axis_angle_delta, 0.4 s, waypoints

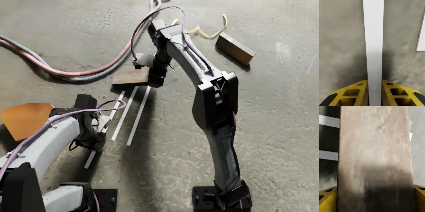R 456 1 83, 8 25 -97, 99 -13 5, 71. L 188 220 18, -3 0 -100, -34 -94 1, 14. Camera 18 15 702, 43 -5 -90, -2 -100 4

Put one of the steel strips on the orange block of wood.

right position: 0.1 0.1 0.2; rotation: 0.85 -0.47 0.26 0.9; gripper: 5.1
left position: -2.9 3.4 4.3; rotation: 0.17 0.05 0.98 1.5; gripper: 0.0
